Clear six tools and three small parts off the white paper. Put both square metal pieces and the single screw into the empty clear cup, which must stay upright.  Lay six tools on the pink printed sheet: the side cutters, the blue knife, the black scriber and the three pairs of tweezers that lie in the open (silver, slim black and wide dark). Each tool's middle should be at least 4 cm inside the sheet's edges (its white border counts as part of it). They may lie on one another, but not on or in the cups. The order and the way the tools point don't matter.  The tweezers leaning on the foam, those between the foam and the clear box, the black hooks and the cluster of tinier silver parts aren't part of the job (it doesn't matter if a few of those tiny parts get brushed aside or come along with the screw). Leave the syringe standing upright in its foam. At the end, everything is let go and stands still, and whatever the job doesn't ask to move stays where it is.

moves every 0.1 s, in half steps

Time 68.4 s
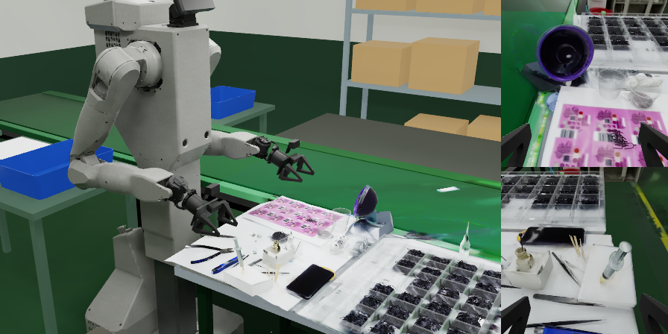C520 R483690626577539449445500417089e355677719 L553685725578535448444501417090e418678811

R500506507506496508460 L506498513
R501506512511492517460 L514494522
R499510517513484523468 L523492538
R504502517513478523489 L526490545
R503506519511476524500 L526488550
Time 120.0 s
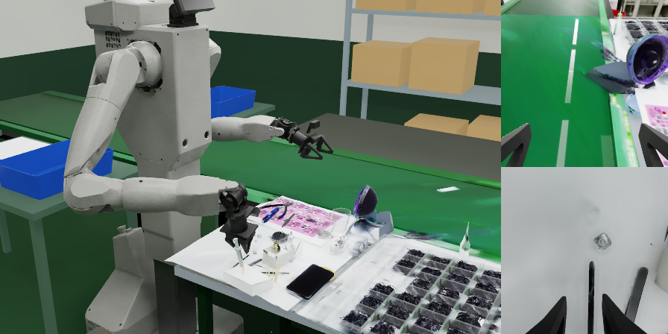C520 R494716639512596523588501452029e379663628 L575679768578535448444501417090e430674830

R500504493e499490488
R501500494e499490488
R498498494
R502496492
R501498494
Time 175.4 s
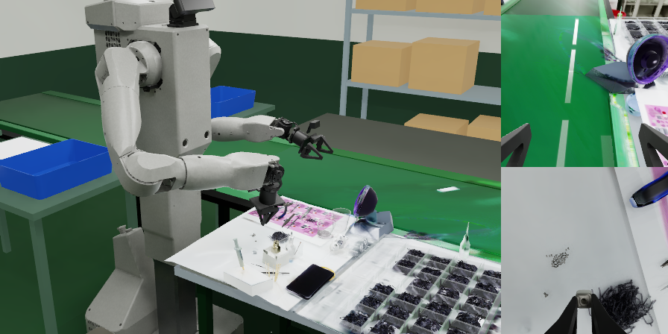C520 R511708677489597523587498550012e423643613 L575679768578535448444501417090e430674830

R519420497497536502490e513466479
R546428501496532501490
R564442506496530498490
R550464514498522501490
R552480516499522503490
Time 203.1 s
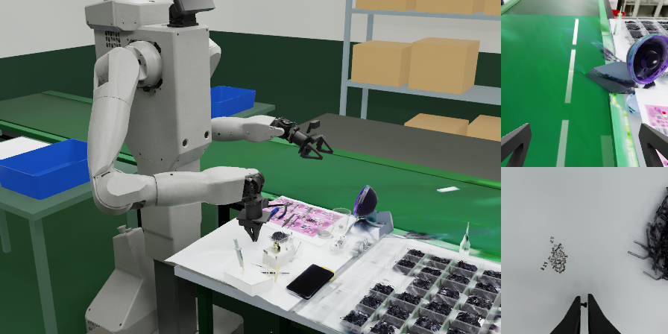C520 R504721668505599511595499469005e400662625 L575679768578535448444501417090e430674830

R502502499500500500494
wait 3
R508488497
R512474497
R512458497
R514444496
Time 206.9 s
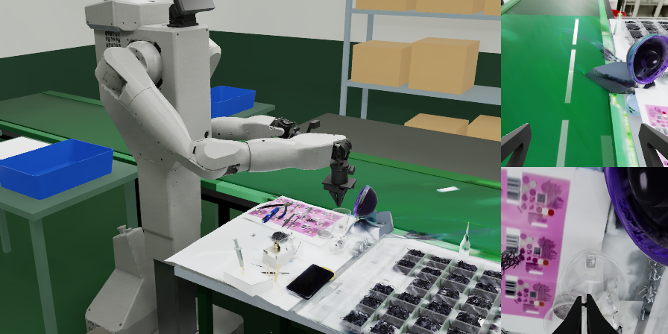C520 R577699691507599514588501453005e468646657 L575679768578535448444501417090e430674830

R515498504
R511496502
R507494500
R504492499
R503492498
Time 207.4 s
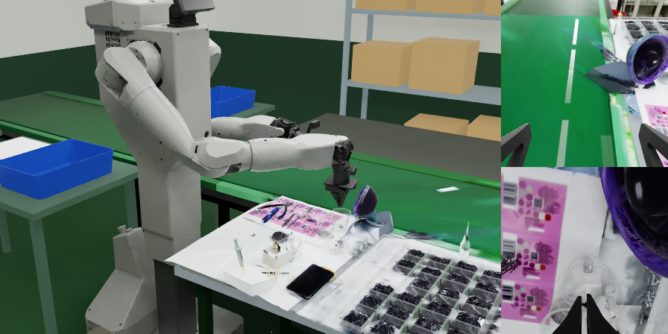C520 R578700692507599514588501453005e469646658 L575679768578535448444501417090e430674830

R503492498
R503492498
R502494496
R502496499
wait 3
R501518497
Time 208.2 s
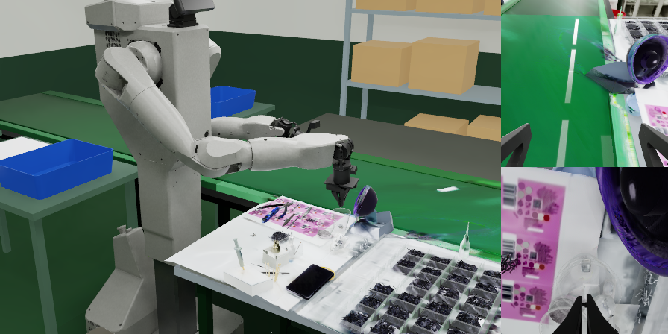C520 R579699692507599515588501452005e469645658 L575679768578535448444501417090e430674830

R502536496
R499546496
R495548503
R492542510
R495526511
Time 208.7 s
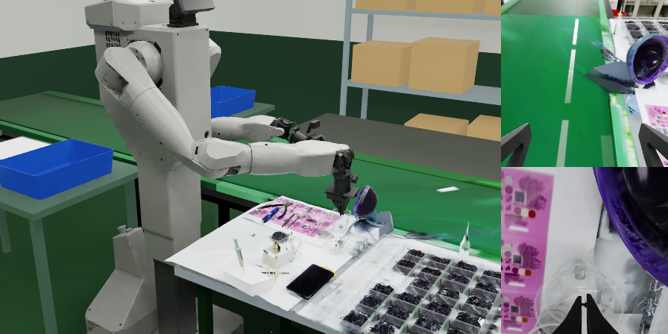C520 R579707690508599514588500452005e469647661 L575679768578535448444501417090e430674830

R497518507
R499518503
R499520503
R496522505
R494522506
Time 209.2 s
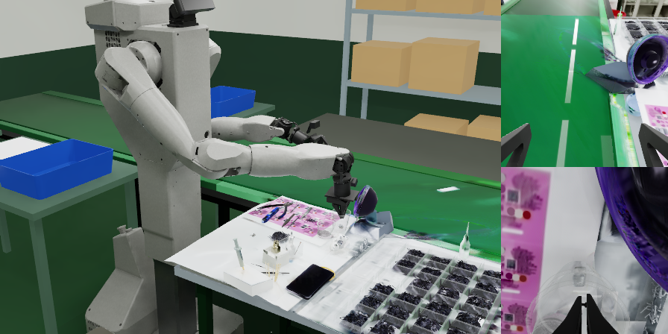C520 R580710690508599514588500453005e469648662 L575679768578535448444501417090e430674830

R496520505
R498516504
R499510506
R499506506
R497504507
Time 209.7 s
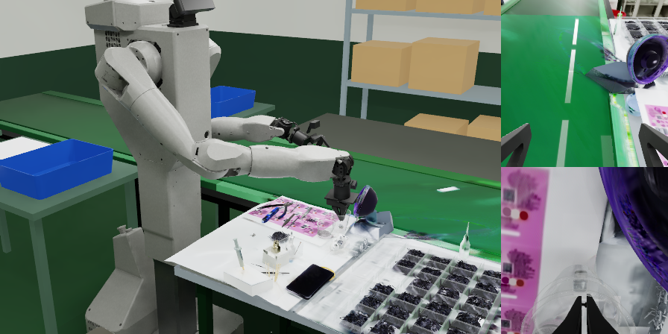C520 R580712690508599514588500453005e469648663 L575679768578535448444501417090e430674830

R498504504
R498504504
R498504504
R498502504
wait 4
R500500500502500499514
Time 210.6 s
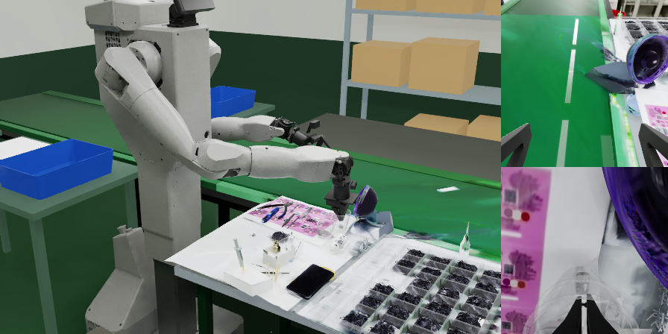C520 R579713691508599515588500453005e469649664 L575679768578535448444501417090e430674830

R500500500502500499514
R499502498500502500512
hold
hold
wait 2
R501468494
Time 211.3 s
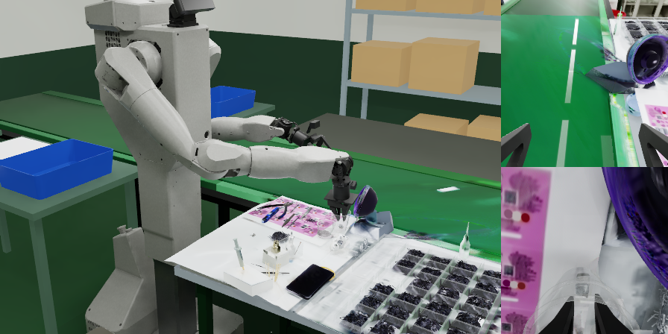C520 R579712691508599515588500452017e469649663 L575679768578535448444501417090e430674830

R501436490
R500418486
R508410476
R507442478
R506476487
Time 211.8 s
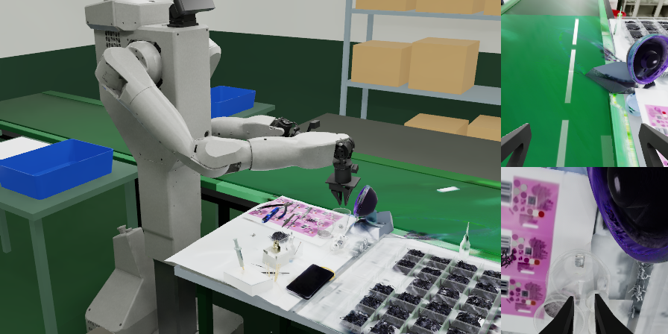C520 R580697689509598516588499452017e469645657 L575679768578535448444501417090e430674830

R502496496
R496506501
R496504501
hold
hold
hold
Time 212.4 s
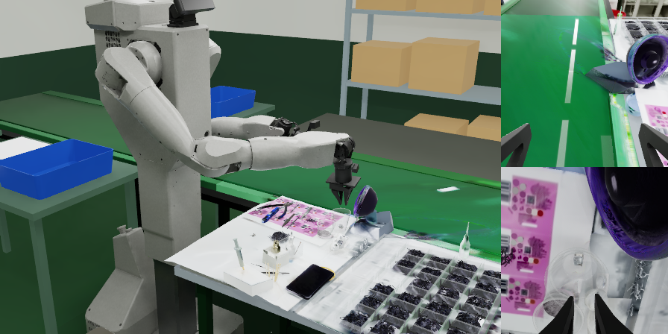C520 R580696689509598515588499452017e469644655 L575679768578535448444501417090e430674830

R478474496500500500540
R458446492500498500540
R439418481500498500539
R432406471499502498519
R440412468498502497508
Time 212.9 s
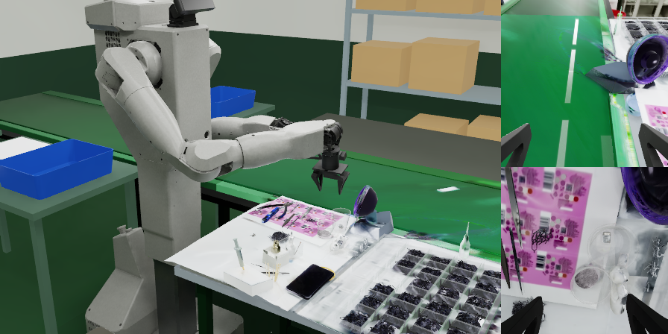C520 R568685689506598516588502453068e463644645 L575679768578535448444501417090e430674830

R454424471
R477458479
R493486493e497482478
Re502488489
hold
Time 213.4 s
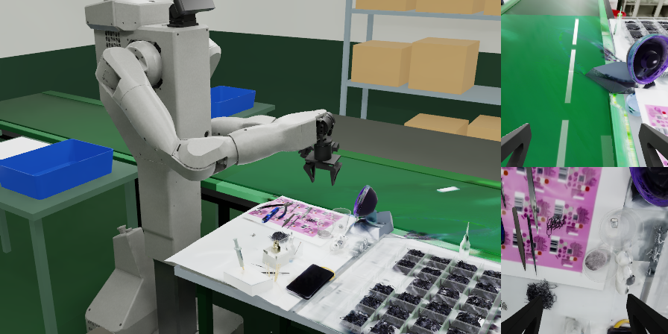C520 R561676687507598516588501453069e459640636 L575679768578535448444501417090e430674830

R506492494
R507490496
R503494498
hold
hold
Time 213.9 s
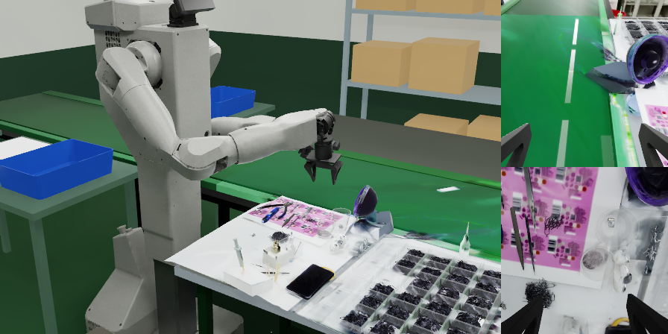C520 R562675686508598516588500453069e459640636 L575679768578535448444501417090e430674830

hold
hold
hold
hold
hold
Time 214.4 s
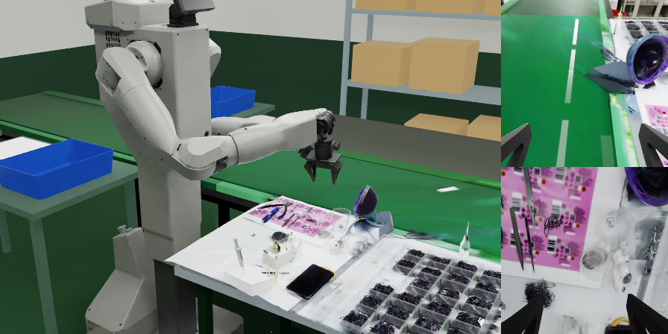C520 R562675686508598516588500453069e459640636 L575679768578535448444501417090e430674830

hold
hold
hold
hold
hold
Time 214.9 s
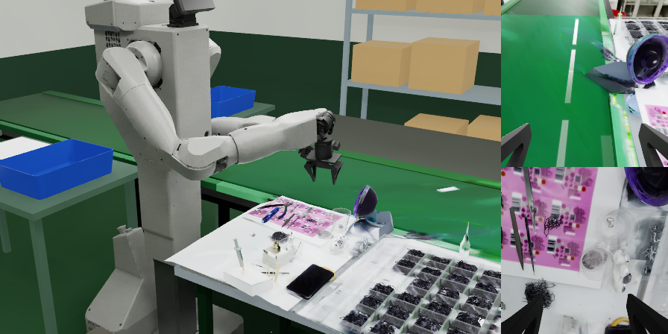C520 R562675686508598516588500453069e459640636 L575679768578535448444501417090e430674830

done
